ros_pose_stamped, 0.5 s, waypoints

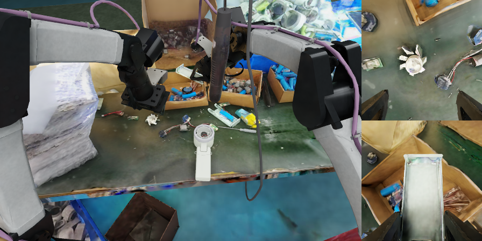R 537 29 98, 23 68 -70, 87 -47 -16, 42. L 384 156 86, 25 -7 -97, -27 -96 0, 65. Camera -81 4 569, 66 10 -75, 9 -99 -4
right_pose: {position: {x: 0.5370, y: 0.0289, z: 0.0980}, orientation: {x: -0.806, y: -0.445, z: -0.289, w: 0.262}}
right_gripper: {position: 0.0417}
left_pose: {position: {x: 0.3836, y: 0.1561, z: 0.0864}, orientation: {x: 0.983, y: -0.133, z: 0.128, w: 0.016}}
left_gripper: {position: 0.0653}

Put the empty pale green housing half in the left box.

right_pose: {position: {x: 0.5333, y: 0.0463, z: 0.1086}, orientation: {x: -0.771, y: -0.481, z: -0.299, w: 0.292}}
right_gripper: {position: 0.0000}
left_pose: {position: {x: 0.3840, y: 0.1559, z: 0.0856}, orientation: {x: 0.983, y: -0.133, z: 0.127, w: 0.016}}
left_gripper: {position: 0.0666}
